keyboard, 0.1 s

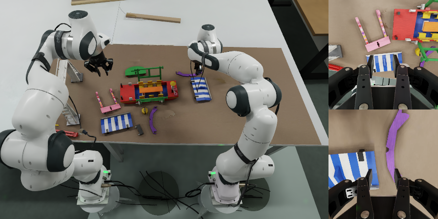R 235 1054 839, -2 100 -3, -7 3 100, 45. L -302 825 633, 0 100 -1, 99 0 14, 36. Camera 1126, 2 89 46, 100 -2 0

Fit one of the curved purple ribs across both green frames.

R> a1 f5 w1 x1 L> x1
